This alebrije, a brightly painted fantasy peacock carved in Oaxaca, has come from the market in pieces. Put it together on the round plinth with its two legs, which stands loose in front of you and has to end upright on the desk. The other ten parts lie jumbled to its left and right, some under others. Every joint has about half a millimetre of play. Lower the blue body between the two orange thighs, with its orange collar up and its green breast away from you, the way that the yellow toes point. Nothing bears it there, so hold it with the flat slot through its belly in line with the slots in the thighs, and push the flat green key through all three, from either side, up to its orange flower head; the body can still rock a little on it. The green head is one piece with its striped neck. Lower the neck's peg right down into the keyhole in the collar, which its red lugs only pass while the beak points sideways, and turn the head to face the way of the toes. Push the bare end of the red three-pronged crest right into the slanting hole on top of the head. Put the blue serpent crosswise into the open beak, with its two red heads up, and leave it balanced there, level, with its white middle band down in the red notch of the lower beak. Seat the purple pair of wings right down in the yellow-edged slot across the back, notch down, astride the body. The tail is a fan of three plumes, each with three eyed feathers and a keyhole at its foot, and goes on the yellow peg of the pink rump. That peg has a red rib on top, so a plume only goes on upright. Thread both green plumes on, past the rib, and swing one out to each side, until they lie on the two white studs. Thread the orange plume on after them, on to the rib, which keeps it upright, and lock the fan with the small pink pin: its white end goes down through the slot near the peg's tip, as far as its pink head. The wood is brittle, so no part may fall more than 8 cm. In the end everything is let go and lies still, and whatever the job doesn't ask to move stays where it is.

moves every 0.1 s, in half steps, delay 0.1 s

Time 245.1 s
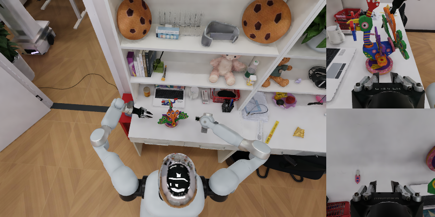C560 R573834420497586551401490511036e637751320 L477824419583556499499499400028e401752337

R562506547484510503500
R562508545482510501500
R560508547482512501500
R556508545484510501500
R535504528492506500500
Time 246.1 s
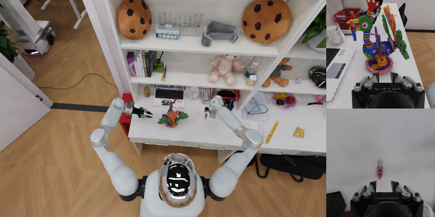C560 R595839435500596529403492525036e627746333 L477824419583556499499499400028e401752337

R508508510e489480517
R504512506e491476516
R508512506498500498500
R504514506
R502514506
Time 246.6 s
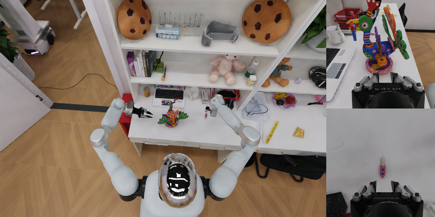C560 R597842437500596527404492526036e625743337 L477824419583556499499499400028e401752337

R502512500
R502506498e494482508
Re494482508
R504498504
hold
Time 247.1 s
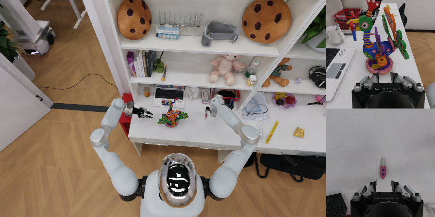C560 R597843438500596527404492526036e624742338 L477824419583556499499499400028e401752337

hold
hold
hold
hold
hold
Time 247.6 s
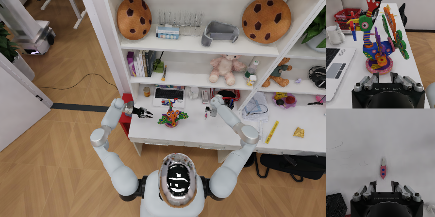C560 R597843438500596527404493526036e623742338 L477824419583556499499499400028e401752337

hold
R496518498500502496500
R494538496498502492500
R492548490496500492500
R498540494498500492500
R502530496500500492500e483496515
R500524498e485490515
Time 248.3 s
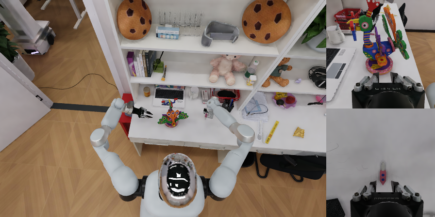C560 R595851437505596526404498527036e619745341 L477824419583556499499499400028e401752337

R504518502
R504516504
R504510500
R502510500
R502514502e488492511
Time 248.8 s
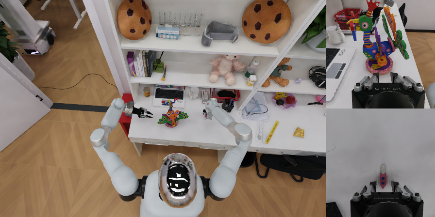C560 R596855438507596526404499527036e617744343 L477824419583556499499499400028e401752337

R502518502e485492513
R506510504
R504504502
R504504498
R502504498500500500464
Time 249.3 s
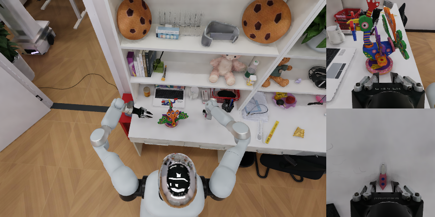C560 R596857438507596526404499527036e615743344 L477824419583556499499499400028e401752337

R502504498500500500465
R502504496498500500476
R502502498498500498484
R502502498500500498484
R500502498500500500484
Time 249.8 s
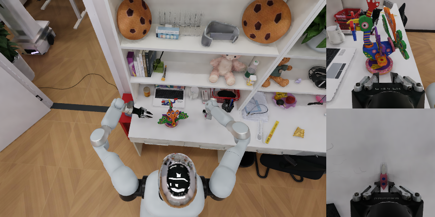C560 R596857438507596526404500527017e615743344 L477824419583556499499499400028e401752337

R502502496
R502502496
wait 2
R500484498
R500466498
R486436501508498500490
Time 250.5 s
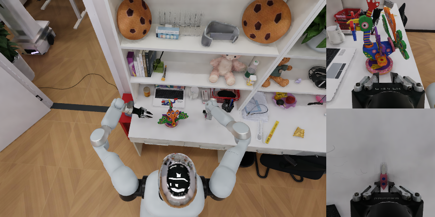C560 R596857437507597525404500527017e617742343 L477824419583556499499499400028e401752337

R472416499516496501490
R445410487524492501490
R433408479530490501490
R417410470532486503490
R418410468534486500490
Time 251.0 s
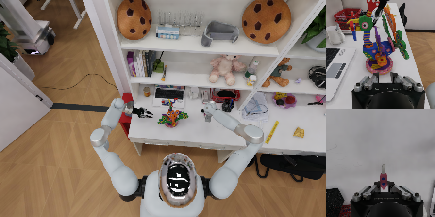C560 R587837433507590542403497523017e628734335 L477824419583556499499499400028e401752337

R416412466534486500490
R416412466534486502490
R418414466534488500490
R418418464534488500490
R422438466532486501490
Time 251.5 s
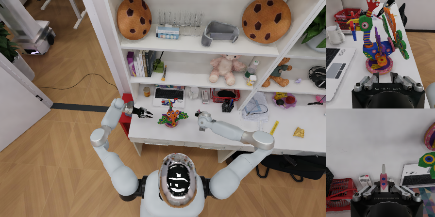C560 R569816425503572569401493511017e636731326 L477824419583556499499499400028e401752337

R432456467528488501490
R447472472522492501490e498522500
R441478473524492501490e492530508
R433482471528490501490
R443492473520490501490
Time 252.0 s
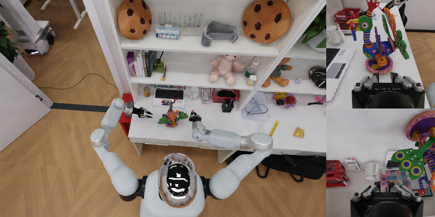C560 R554807418497552585400493501017e635735326 L477824419583556499499499400028e401752337

R445502473520492501490
R437498473528490501490
R443510471518490499490
R449512472520492499490e473556515
R437504475528490501490e467578512
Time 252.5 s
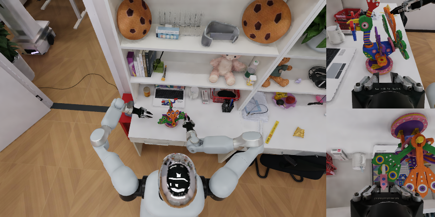C560 R541807411491533594400494492017e629744332 L477824419583556499499499400028e401752337

R451518474518494501490
R451514480520494501490
R441510481526492501490e466584492
R451518478520492499490e477586475
R465522490516496501490
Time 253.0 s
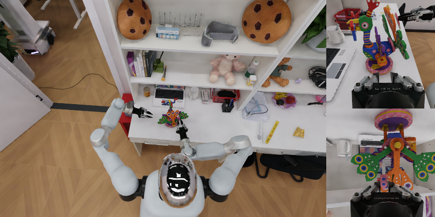C560 R527809405483511598401498483017e621761333 L477824419583556499499499400028e401752337

R466516500516496501490
R468516499514496499490e481558475
R474512501512498499490e490558462
R488510503
R490504508
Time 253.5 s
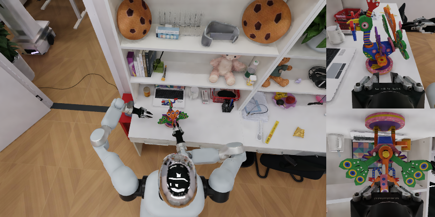C560 R520814403480500598402500480017e616776327 L477824419583556499499499400028e401752337

R493502512e501526474
R493504514e502532466
R503508514
R501504516504500500490
R497502514
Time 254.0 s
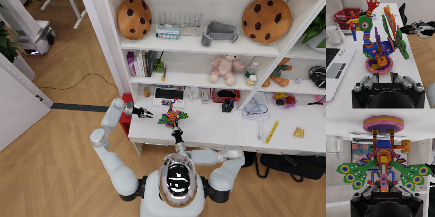C560 R519817405480500598402500480017e616781322 L477824419583556499499499400028e401752337

R496498508e499516482
R496494504e501516482
R502496504
R500492506
R498492506
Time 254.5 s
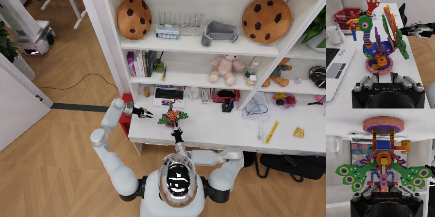C560 R519818406480499598402501480017e615783320 L477824419583556499499499400028e401752337

R498494504
R498496502
hold
hold
hold
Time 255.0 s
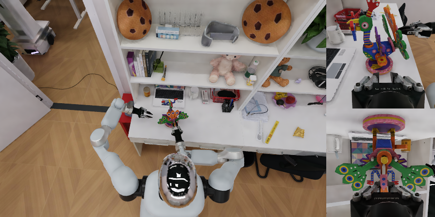C560 R518817406480498598402500480017e615783320 L477824419583556499499499400028e401752337

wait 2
R500502498504500504490
R500502496508500506490
R504508498
R502508498e501520474
R500508498e501522470
R508512498
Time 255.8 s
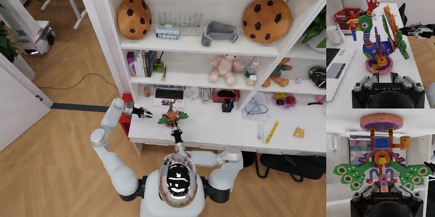C560 R518817406479494598402499479017e614786318 L477824419583556499499499400028e401752337

R506512498
R504514498
R504512498
R504506500e501510484
R504506500e501510484
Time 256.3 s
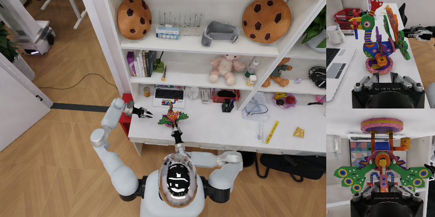C560 R518819405480494598402499480017e614788316 L477824419583556499499499400028e401752337

R504506500
R504504500
R504504500
R504504500
R504504500
R504504500
R504504500
R504502500
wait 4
R502496498506500500490
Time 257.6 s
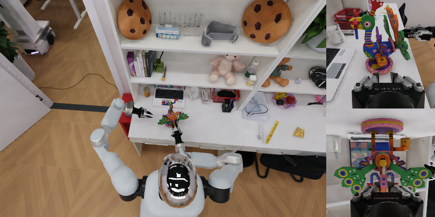C560 R518820405480494598402499480017e614789314 L477824419583556499499499400028e401752337

R504488498512500501490
R498488498508500502490
R496492500
R494492500
R494490500
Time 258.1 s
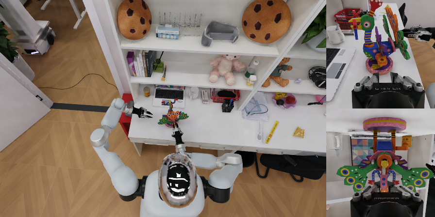C560 R520819405481490598402500480017e614790313 L477824419583556499499499400028e401752337

R494490500
R494490500
R494490500
R494492500
R496494500
R498496500
R498498500
hold
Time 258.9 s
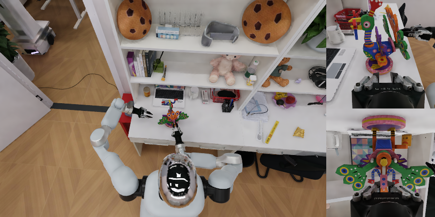C560 R519818405480489597402499480017e614790313 L477824419583556499499499400028e401752337

hold
R500502500502498500490
R500502500502496500490
R502508500
R504508500
R502508498
R500510498
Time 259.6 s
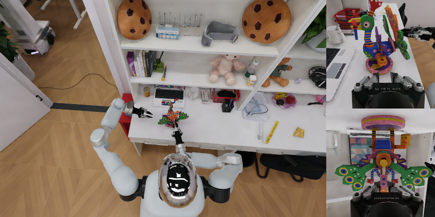C560 R519819405479488597402500479017e614789313 L477824419583556499499499400028e401752337

R500508498e499508488
R500506498e501508488
R500506498
R500504500
hold
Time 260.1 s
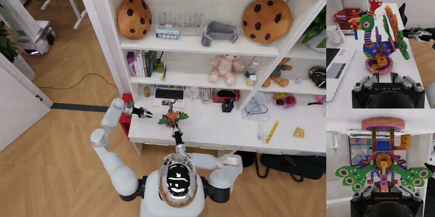C560 R519820405479488597402500479017e614790312 L477824419583556499499499400028e401752337

hold
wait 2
R500504498
R500504496502502500490
R500506498
R498508498
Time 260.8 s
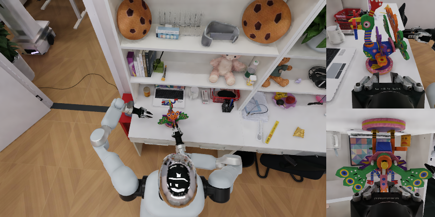C560 R519820404479487597402500479017e613791312 L477824419583556499499499400028e401752337

R500508498
R500512498
R500510498
R500508498e498508490
R500506498e498508490
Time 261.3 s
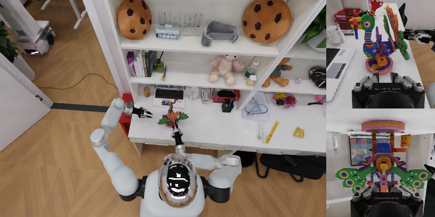C560 R519822404479487597402500479017e613792311 L477824419583556499499499400028e401752337

hold
hold
hold
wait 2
R500500498504500502490
R500502498510502504490
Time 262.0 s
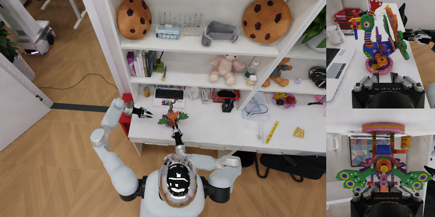C560 R519822404480486597402500479017e612793310 L477824419583556499499499400028e401752337

R500510498506502502490
R500514498
R502512498
R502514498
R502514498
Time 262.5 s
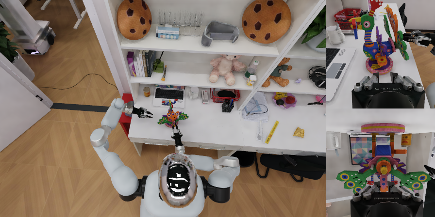C560 R519824404481483597402499480017e610794309 L477824419583556499499499400028e401752337

R500512498
R500508498
R500506500
R500504500
hold
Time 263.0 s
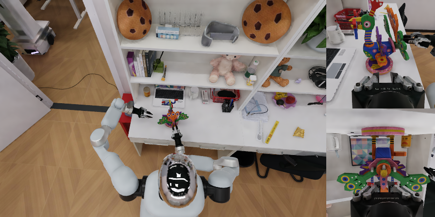C560 R519825403481483597402499480017e610795309 L477824419583556499499499400028e401752337

hold
hold
R502502500500500500515
R502502500500500500515
R500502500500500500513
R500500500500498500505
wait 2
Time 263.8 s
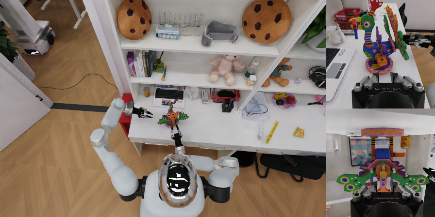C560 R519826403480483597402499480031e610795309 L477824419583556499499499400028e401752337

hold
R505502484
R509504468
R506504460
R506498460
R506474466
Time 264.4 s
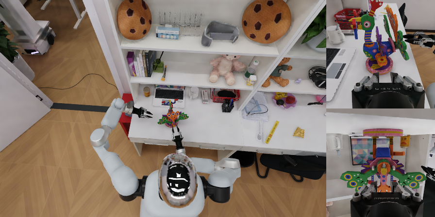C560 R520825397480483596402499480031e612795306 L477824419583556499499499400028e401752337

R505454472e527494473
R503446478e523494475
R505454480
R502472490
R500490496
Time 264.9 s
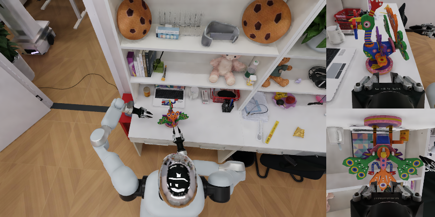C560 R521816391480483596402500479031e617793302 L477824419583556499499499400028e401752337

hold
hold
hold
hold
hold
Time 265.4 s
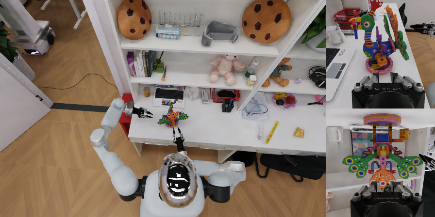C560 R521815391480483596402499479031e618793302 L477824419583556499499499400028e401752337

hold
hold
hold
hold
hold
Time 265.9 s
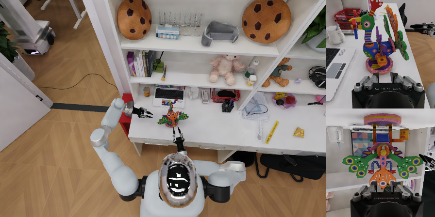C560 R521815391480483596402499479031e618793302 L477824419583556499499499400028e401752337

hold
hold
hold
hold
hold
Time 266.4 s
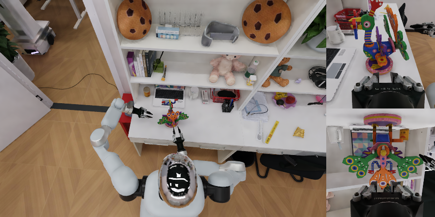C560 R521815391480483596402499479031e618793302 L477824419583556499499499400028e401752337

done
